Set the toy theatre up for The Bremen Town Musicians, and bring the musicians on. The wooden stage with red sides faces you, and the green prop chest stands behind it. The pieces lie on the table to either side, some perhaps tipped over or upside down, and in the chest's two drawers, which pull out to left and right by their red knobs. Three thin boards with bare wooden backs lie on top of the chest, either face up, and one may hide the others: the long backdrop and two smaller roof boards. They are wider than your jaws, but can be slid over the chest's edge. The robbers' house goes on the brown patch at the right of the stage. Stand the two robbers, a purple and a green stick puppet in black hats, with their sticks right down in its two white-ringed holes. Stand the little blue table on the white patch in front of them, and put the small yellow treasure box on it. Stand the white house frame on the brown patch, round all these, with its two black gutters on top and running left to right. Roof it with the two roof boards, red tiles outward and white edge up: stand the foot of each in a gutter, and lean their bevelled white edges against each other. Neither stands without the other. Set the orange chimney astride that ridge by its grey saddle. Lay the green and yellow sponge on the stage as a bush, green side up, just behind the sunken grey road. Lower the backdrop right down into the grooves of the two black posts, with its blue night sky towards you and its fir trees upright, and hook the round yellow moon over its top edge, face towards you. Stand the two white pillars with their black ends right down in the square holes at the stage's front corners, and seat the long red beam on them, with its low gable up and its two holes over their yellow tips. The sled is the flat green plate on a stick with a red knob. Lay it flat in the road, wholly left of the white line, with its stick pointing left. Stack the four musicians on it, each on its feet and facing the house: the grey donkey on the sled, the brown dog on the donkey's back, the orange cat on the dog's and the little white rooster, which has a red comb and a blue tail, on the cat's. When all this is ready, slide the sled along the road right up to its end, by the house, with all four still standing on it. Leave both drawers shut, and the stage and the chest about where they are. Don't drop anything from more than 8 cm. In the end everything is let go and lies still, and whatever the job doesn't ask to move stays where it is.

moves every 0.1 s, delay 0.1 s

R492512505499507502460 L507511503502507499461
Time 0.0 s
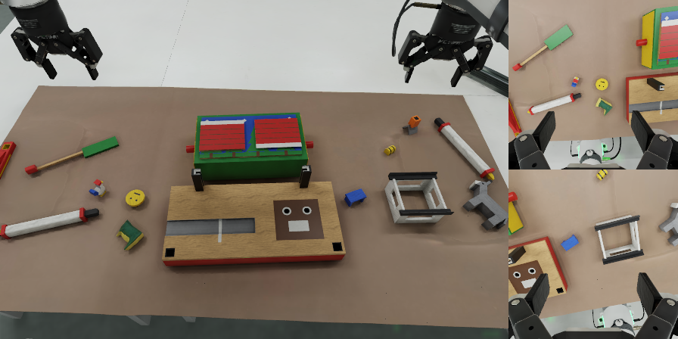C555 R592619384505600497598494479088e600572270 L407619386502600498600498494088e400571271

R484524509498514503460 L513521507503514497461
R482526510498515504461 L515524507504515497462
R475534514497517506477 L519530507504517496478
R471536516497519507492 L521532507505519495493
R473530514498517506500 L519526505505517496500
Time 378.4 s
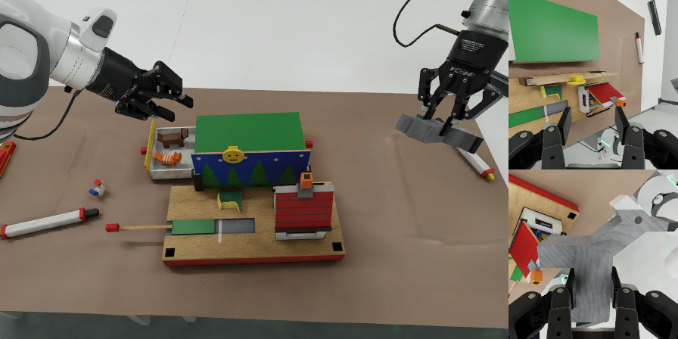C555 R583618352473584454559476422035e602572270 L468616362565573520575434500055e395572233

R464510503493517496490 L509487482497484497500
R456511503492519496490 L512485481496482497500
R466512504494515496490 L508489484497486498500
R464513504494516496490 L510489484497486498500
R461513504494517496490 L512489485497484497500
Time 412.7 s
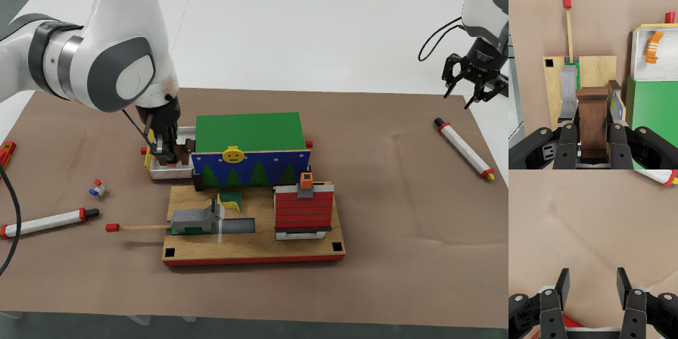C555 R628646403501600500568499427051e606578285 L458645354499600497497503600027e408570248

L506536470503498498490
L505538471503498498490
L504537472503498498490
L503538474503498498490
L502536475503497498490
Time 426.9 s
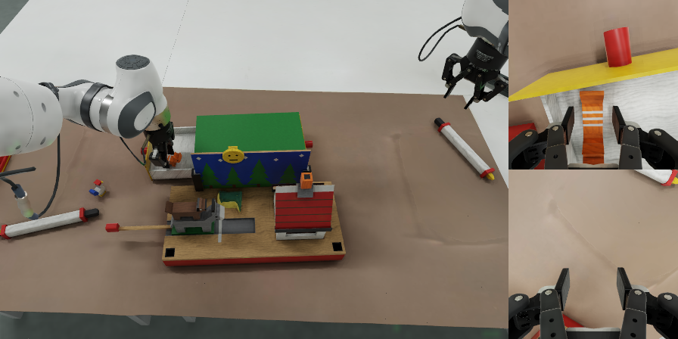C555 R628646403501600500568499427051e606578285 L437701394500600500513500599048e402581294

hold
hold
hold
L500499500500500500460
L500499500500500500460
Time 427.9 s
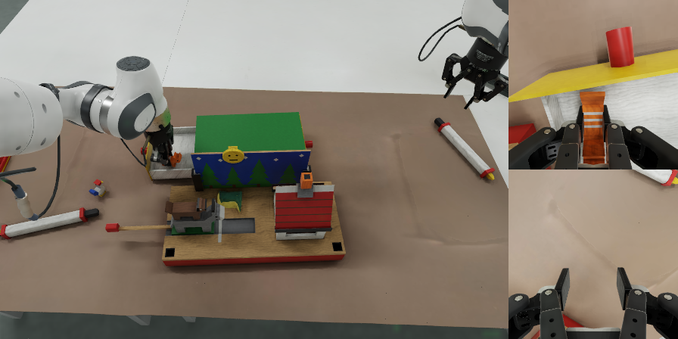C555 R628646403501600500568499427051e606578285 L437701394500600500512500599022e402580293

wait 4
L500484499
L501468499
L504447492500499500490
L506429483499498500490
L510418475498497499490
L512415470498496499490
L513416467498496499490
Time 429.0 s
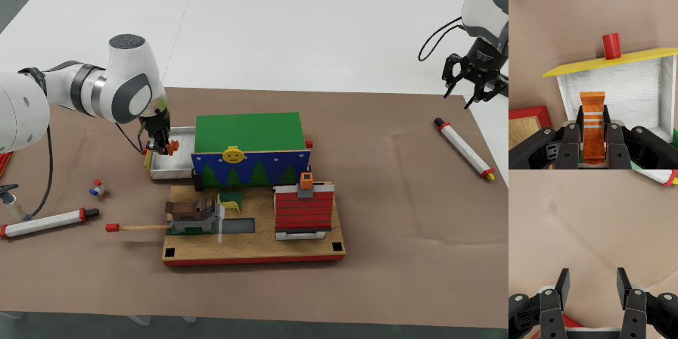C555 R628646403501600500568499427051e606578285 L438684393499600501510499599022e403577286

L514420467498496498490
L516425464498496498490
L518429461498496498490
L521447455498496498490
L524462451498497498490
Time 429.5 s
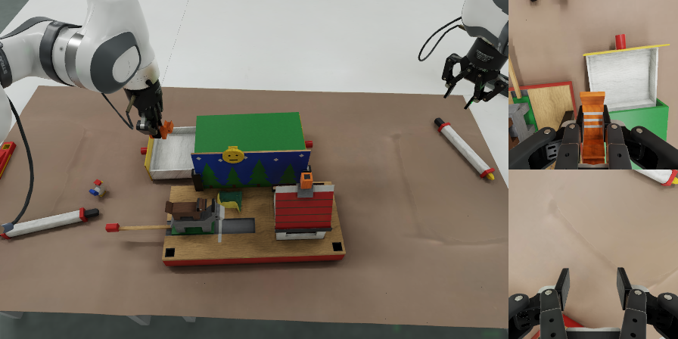C555 R628646403501600500568499427051e606578285 L441656384498600502505498600022e405572270

L524476449498497498490
L524489445498498498490
L523496443498498498490
L522499440498498498490
L515500452498498498490
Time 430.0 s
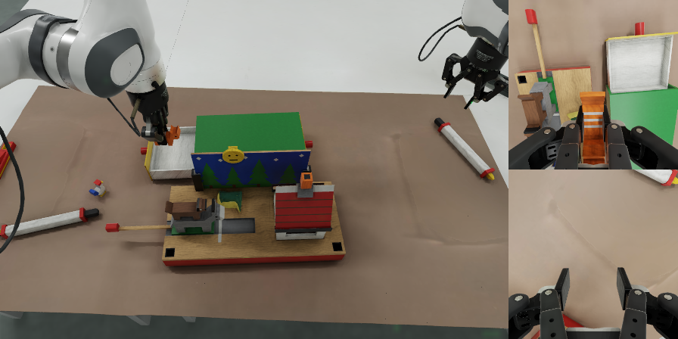C555 R628646403501600500568499427051e606578285 L450648370499600502502498600022e407570257

L514503452498498499490
L515507452498497499490
L518512447498497498490
L515510457
L513514458
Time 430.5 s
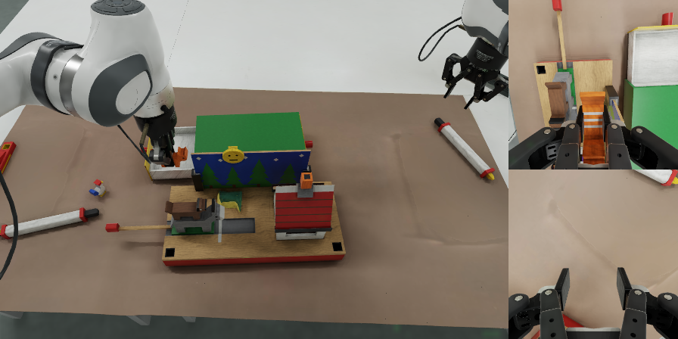C555 R628646403501600500568499427051e606578285 L455651355498600500499500600022e408570246

L512517463500498498490
L513520464
L513519467
L510513474
L507512480
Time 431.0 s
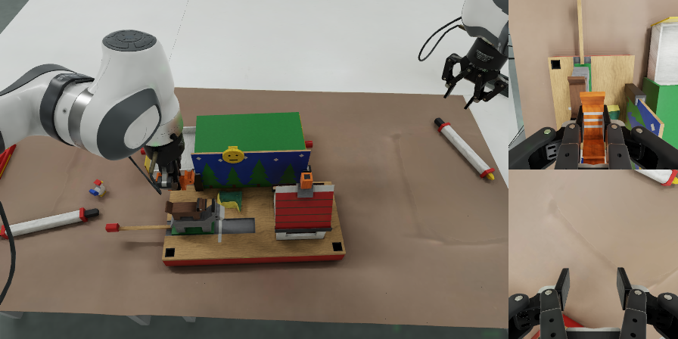C555 R628646403501600500568499427051e606578285 L459657345498600499498501600022e408571239

L505511485501499498490
L505512487
L505512488
L505511488
L505509488
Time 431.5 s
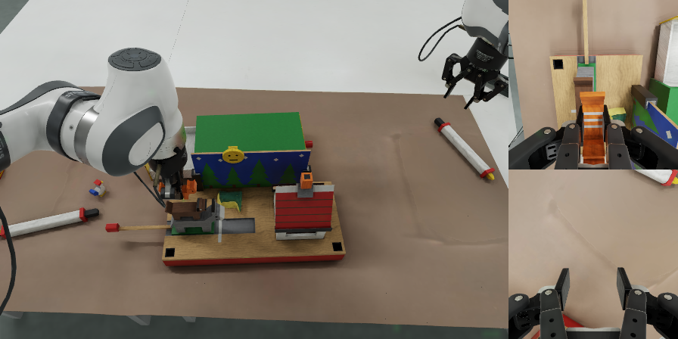C555 R628646403501600500568499427051e606578285 L460661343498600499497501600022e408571237

L506509488
L506508488
L506506489
L505503490
L504501491
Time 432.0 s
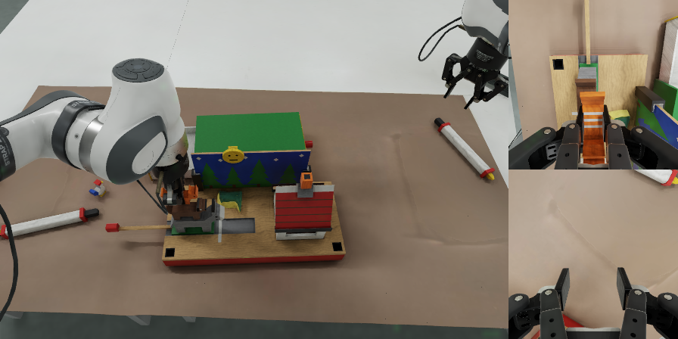C555 R628646403501600500568499427051e606578285 L460665341498600499497501600022e408571237

L504499491
L504499491
L503499492
L501499495
L499499497
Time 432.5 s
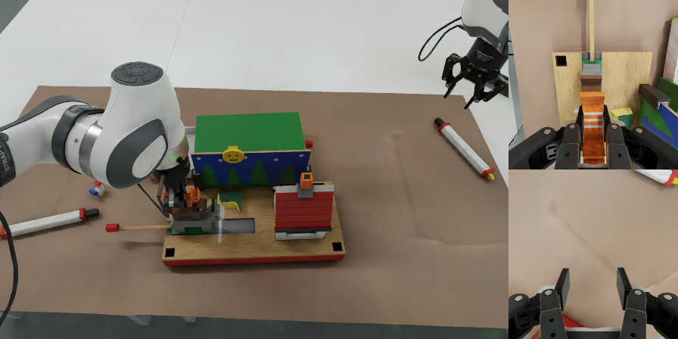C555 R628646403501600500568499427051e606578285 L461665340500600499496501600022e408572236

hold
hold
L499501502
L500501503
L500501503
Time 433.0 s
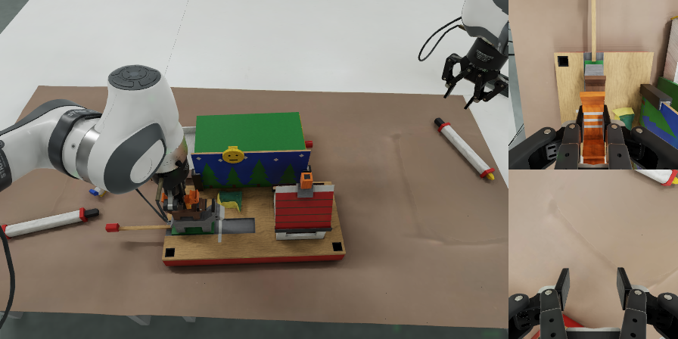C555 R628646403501600500568499427051e606578285 L461665338500600500496500600022e408572233

L500500503
L500500502
L501500502
L501500501
L502500501
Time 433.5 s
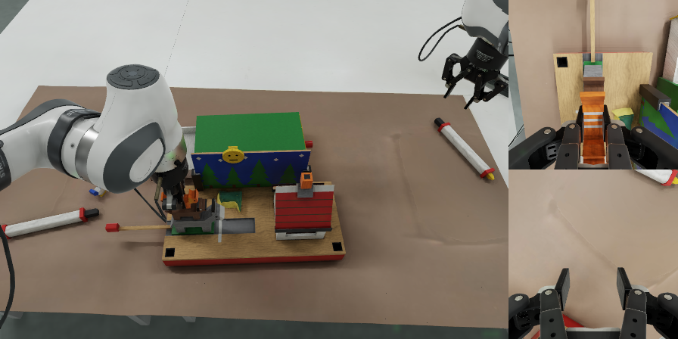C555 R628646403501600500568499427051e606578285 L461665339500600500497500600022e408572234

L502500501
L502503501
L502505501499499501490
L502508501
L502510502
L501512502
L501510502
L500508501
L500505501
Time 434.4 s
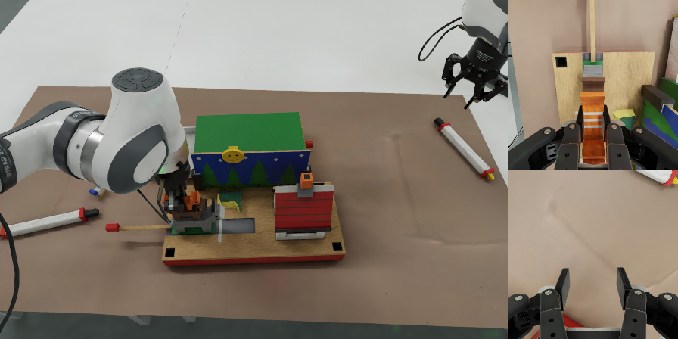C555 R628646403501600500568499427051e606578285 L461667339500600499497501600022e409572235

L500504500
L500504500
L500504500
L500503500
L500502500
hold
